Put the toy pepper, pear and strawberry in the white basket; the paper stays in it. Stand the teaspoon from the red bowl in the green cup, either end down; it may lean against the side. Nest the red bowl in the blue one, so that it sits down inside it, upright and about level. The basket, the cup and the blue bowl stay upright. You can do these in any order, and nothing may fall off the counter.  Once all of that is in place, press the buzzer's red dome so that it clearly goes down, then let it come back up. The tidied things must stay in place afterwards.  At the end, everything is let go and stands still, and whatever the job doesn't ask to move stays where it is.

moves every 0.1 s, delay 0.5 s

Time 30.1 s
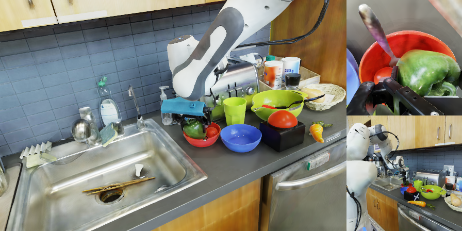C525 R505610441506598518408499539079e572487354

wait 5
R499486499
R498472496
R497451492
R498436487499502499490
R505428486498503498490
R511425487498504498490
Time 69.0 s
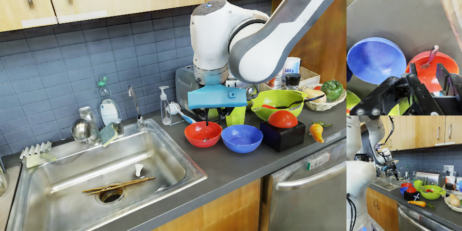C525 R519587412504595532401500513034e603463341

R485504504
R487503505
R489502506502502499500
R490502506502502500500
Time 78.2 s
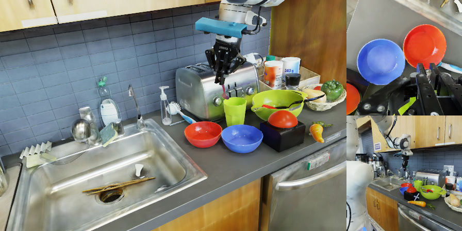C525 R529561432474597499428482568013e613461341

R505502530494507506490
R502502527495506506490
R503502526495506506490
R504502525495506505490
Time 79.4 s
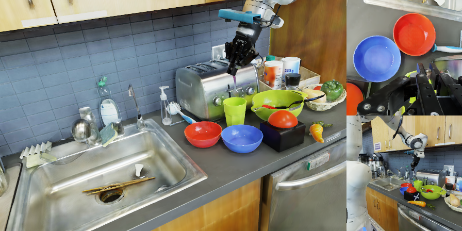C525 R541560448457590489449485585013e613463350

R497503514
R497503514
R497503514
R498503512
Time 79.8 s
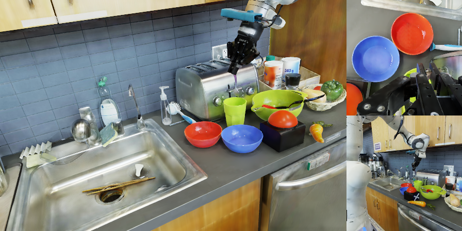C525 R542560450455589489451486586013e613464351

R499503509
R500502505
hold
hold
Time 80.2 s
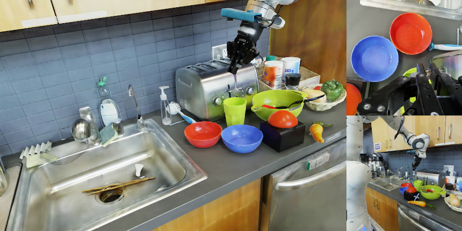C525 R542560451455588489451486586013e613464352

R500498498
R501498498
R501499498
R501499498
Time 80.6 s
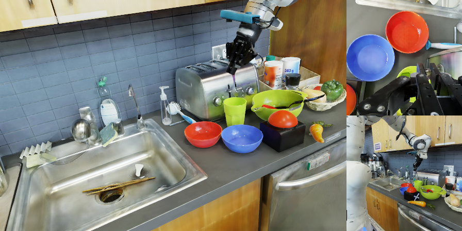C525 R541561454454588489452486587013e612465354

R501499498
R501499498
R501499498
R501499498
R501499498
R501499498
R501499498
R501500498
R501501498
R501501498
R501501498
hold
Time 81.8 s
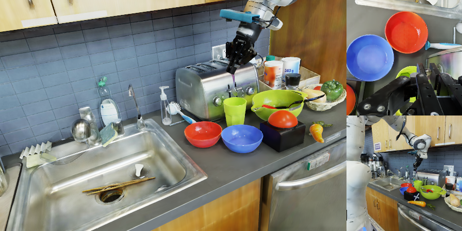C525 R541561454454588489452486586013e612465354

hold
hold
R501511502
R501522504
R502534506499501501490
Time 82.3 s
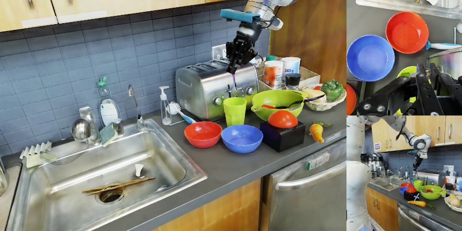C525 R541561453454588489452486586013e612465354

R501543510
R501548512498500502490
R500550514498500502490
R498537513
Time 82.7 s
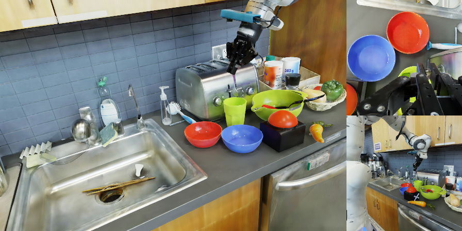C525 R542561453454588488452486587013e612465354

R497533514499500502490
R496529513499500502490
R495526514499500503490
R495521514
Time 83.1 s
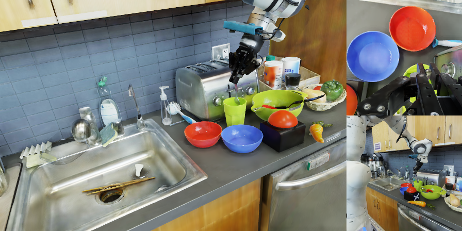C525 R543571452453587486452488587013e611467357

R495519515
R494518515500500501490
R493517515
R493517515
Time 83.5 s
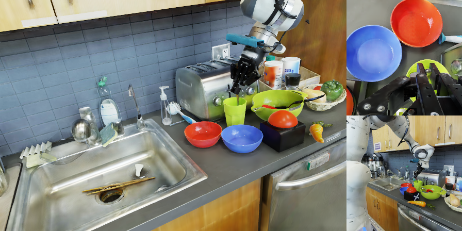C525 R545581453451586483453490588013e609469362

R494516514500500501490
R494516514
R495516514500500502490
R494514514
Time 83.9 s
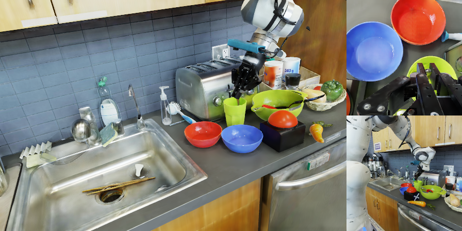C525 R545585453450585482453491588013e608471364

R494511514
R494509513
R493507512
R493506511
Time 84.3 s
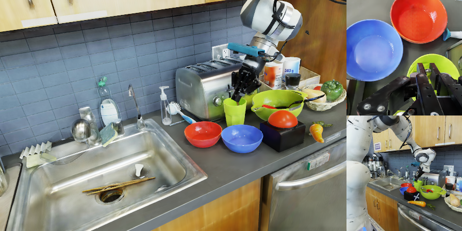C525 R545588454449584481453491588013e607473366

R494506511
R495506510
R497505508
R498503505
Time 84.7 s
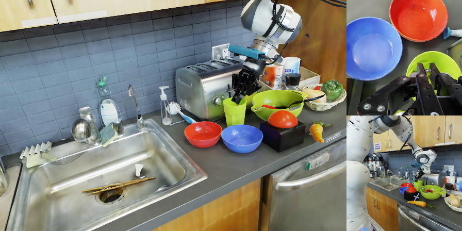C525 R546590454448584481453491588013e607474368

R499501502
hold
R500498499
R501498498
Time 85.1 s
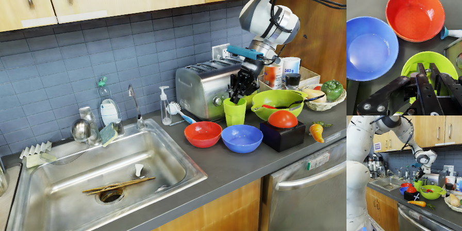C525 R544591456448583481453491588013e607475369

R501498498
R501498498
R501498498
R501498498
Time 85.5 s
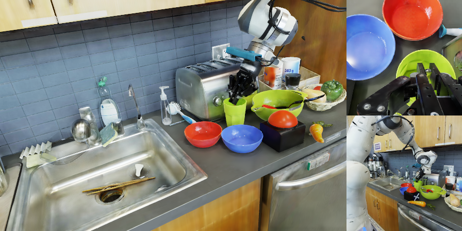C525 R544592458448583481453490588013e606476370

R501498498
R501498498
R501498498
R501499498
R501499498
R501500497
R501501497
R501501497
R501501498
hold
R500500500500500500514
R500499500500500500509
R500499500500500500509
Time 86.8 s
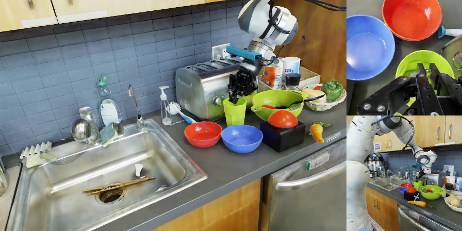C525 R544591457448583482453490588013e606476370

hold
hold
hold
hold
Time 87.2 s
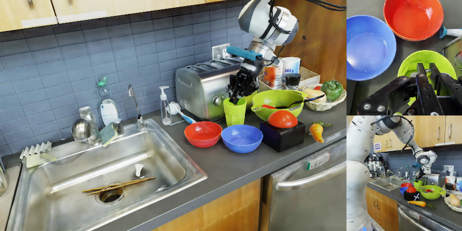C525 R544592457448583481453490588016e606476370

hold
R507491501501498499500
R514482501501497498500
R520478493504490496500
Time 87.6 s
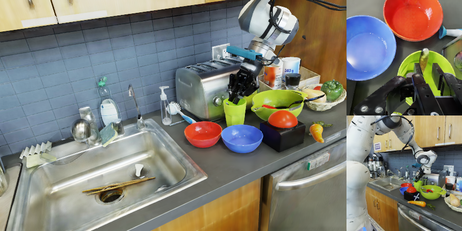C525 R544591457448583482453490588021e606475370

R525477483507483494500
R520479472508478492500
R515481465509475491500
R503485462510474491506
R493487462510473491506
R484491465510474491505
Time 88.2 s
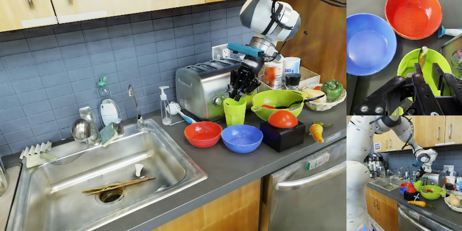C525 R546588457450585482449488585021e607474368

R479494470511474491500
R476498477512474491500
R474500481512474491500
R473501485512474491500
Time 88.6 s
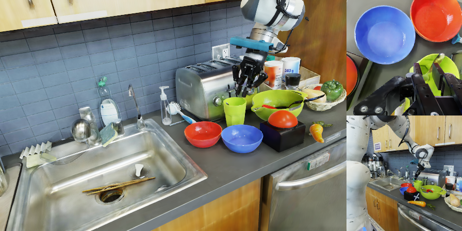C525 R549582449461590480430486570025e609469361

R472501487512474491500
R471501490512474491500
R469501492512474491500
R468501494512474491500
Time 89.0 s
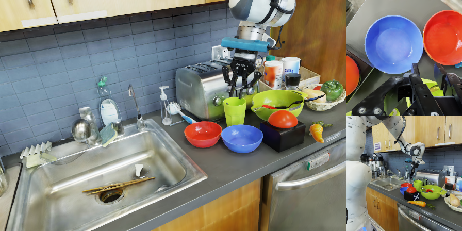C525 R541579439476595481412486546028e608466355

R466503496512474491500
R464506499512474491500
R463509501511474491500
R462513503511474491500
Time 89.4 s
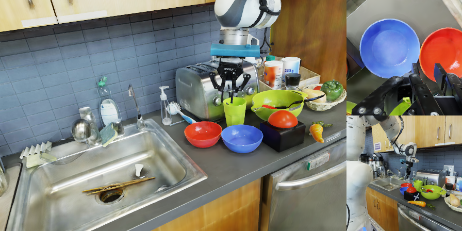C525 R533580433487598487404490524028e605466353

R461515504511474491500
R461518506511474491500
R460520506511474491500
R461523509511474491500
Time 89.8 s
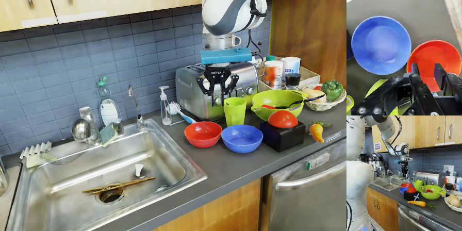C525 R524580428497600496400497499028e601467351

R463524510511476491500
R471520512508482493500
R474519512505488495500
R477516513503493497500
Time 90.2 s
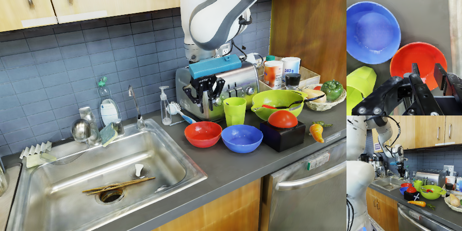C525 R514583426505600507404507474028e596469351

R478515514503496498500
R479514513502497499500
R480513512502497499500
R482512511502498498500
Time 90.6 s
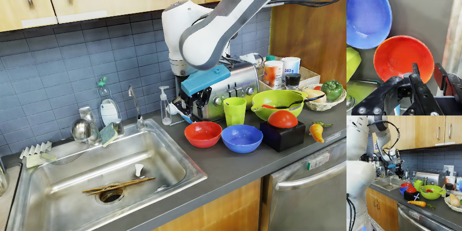C525 R506589425510598517412516456028e589473353

R483511510502498498500
R483511509502498498500
R484511509502498498500
R486509509502498498500
